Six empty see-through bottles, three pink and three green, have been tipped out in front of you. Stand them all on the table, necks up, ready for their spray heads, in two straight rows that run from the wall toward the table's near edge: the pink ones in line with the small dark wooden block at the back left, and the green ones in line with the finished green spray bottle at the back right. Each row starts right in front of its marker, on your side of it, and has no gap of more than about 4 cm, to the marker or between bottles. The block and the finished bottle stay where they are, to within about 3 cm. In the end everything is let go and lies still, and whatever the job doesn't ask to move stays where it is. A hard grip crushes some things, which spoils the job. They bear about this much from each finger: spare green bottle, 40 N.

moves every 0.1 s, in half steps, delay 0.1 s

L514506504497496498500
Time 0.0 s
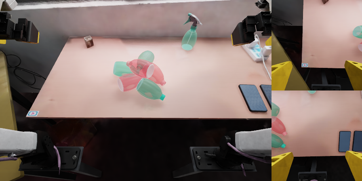C554 R589563340502590543600499499095 L409561344498588547600502501094

L530512509492492493500
L555522514487486487500
L569530518481478484500
L548522510484478488500
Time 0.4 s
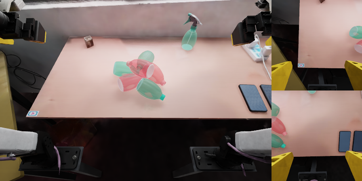C554 R589563340502590543600499499095 L415563346501590545600498502094

L548520510482474487500
L550514509482470487500
L563516512480472486500
L572522513477472484500
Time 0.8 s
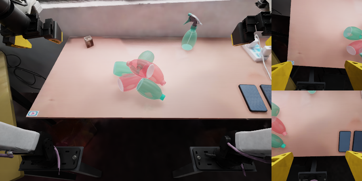C554 R589563340502590543600499499095 L425567350504593536599492510094

L569524509477468484500
L567522510477468484500
L570522507477468484500
L574522509475468483500
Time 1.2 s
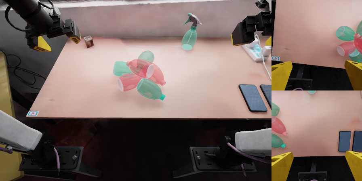C554 R589563340502590543600499499095 L438572353508596526596485524094

L575524508475470483500
L580524506476470481500
L580526506474468482500
L579522505475470483500
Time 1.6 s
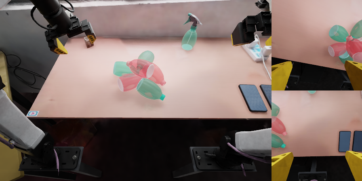C554 R589563340502590543600499499095 L451577357513598517591481537094

L580524506474470482500
L581526504474470482500
L580524503474470482500
L581526504473470484500
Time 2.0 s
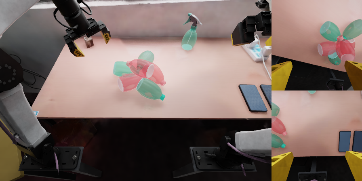C554 R589563340502590543600499499095 L462580360520597511585477548094

L583526506473470484500
L580526506472472485500
L581526504470470484500
L582526503470470484500
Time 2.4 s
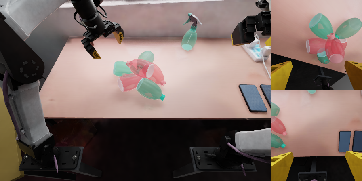C554 R589563340502590543600499499095 L475585363527596505576475560094

L575526499469472486500
L570526496469474486500
L562524493469476489500
L554522492473478491500
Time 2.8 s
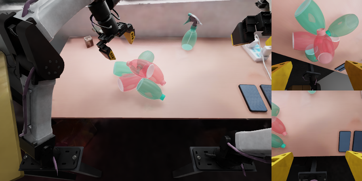C554 R589563340502590543600499499095 L489589367536593499565476572094

L544518489476482493500
L534518486477486496500
L527518486480488498500
L522518487482492499500
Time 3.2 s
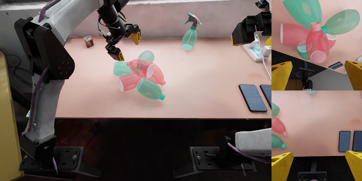C554 R589563340502590543600499499095 L495591368540592496559477577094

L516520484484494500500
L517520487486494501500
L517520487487494499500
L519522488487494499500
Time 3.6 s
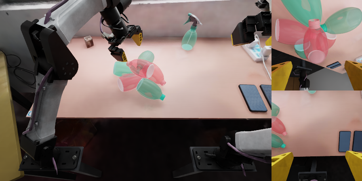C554 R589563340502590543600499499095 L497592368541591494557480580094

L516522489488496500500
L510522487487498502500
L504524486486500503500
L501524487486500503500
